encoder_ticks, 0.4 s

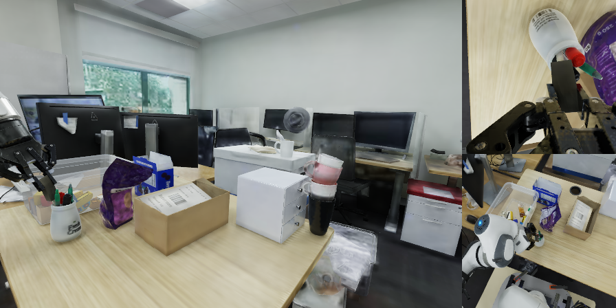R joints -16 -57 62 -168 24 134 97, 319 96 164, 31 -41 -86, 95 19 25, 25. Camera 138 -597 360, 81 56 -19, 57 -82 3
1869,1397,2755,133,2326,3573,3156,25

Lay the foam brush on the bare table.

1915,1262,2625,173,2248,3397,3110,0
